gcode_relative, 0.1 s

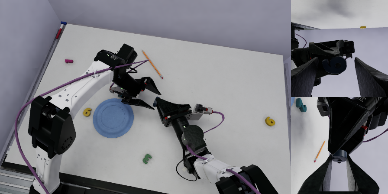R 385 -10 126, 85 51 -10, 13 -3 99, 26. L 389 15 119, -18 -69 -70, 97 -25 0, 61. Camera 145 1 779, 36 7 -93, 19 -98 0

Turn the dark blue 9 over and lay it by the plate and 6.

T1 G91 G1 X0.0 Y0.0 Z0.0 A0.0 B0.0 C0.0 S0.0
T2 G91 G1 X0.1 Y0.3 Z0.1 A-0.1 B-0.1 C0.0 S60.8
